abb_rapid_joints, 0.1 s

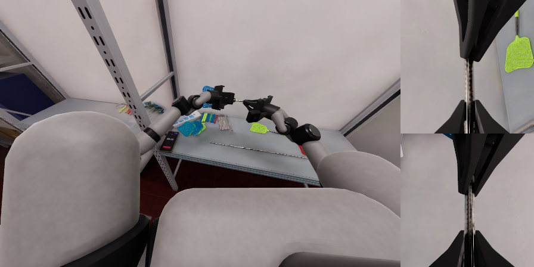R joints 15 45 17 -139 -31 -21 -27, 531 -148 256, 77 63 -6, 9 -1 100, 9. L joints -27 27 -29 -109 -18 -17 -45, 552 -91 255, 27 -92 -29, -49 12 -86, 8. Torso joints 508. Base. Camera 64 62 530, 70 1 -72, 0 -100 -1
T_ROB_R: MoveAbsJ [14.7,44.5,17.0,-138.6,-30.5,-20.8,-27.3], vmax, fine, tool0;
T_ROB_R: g_MoveTo 8.7;
T_ROB_L: MoveAbsJ [-26.9,27.3,-29.0,-109.3,-17.9,-16.9,-44.8], vmax, fine, tool0;
T_ROB_L: g_MoveTo 8.4;
Set_torso [507.7];
Set_base [0.0,0.0,0.0];

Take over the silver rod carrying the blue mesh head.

T_ROB_R: MoveAbsJ [14.5,44.5,17.0,-138.6,-30.5,-20.8,-27.3], vmax, fine, tool0;
T_ROB_R: g_MoveTo 6.5;
T_ROB_L: MoveAbsJ [-27.0,27.5,-29.0,-109.5,-17.9,-17.2,-44.8], vmax, fine, tool0;
T_ROB_L: g_MoveTo 0.0;
